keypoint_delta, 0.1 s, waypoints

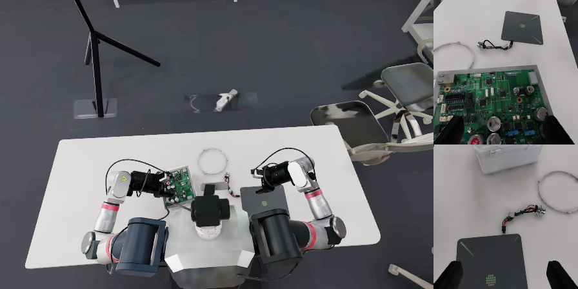R 190 1115 431, -62 78 2, 2 0 100, 88. L -238 1117 413, 77 64 9, 17 -6 -98, 82. Camera 1327, -1 87 50, 100 1 0

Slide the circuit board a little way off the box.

L521488479469533525465530481
